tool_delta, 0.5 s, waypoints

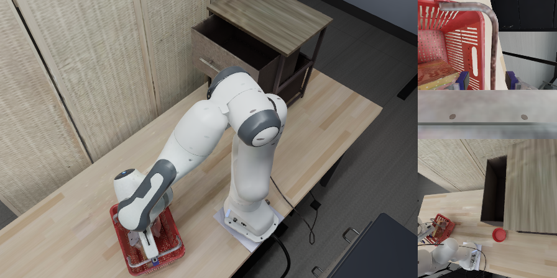R -177 1137 360, 25 79 -56, 33 -61 -72, 59. Camera 1315, 0 81 59, 100 0 0

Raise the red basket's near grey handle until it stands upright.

R506496515555500501501
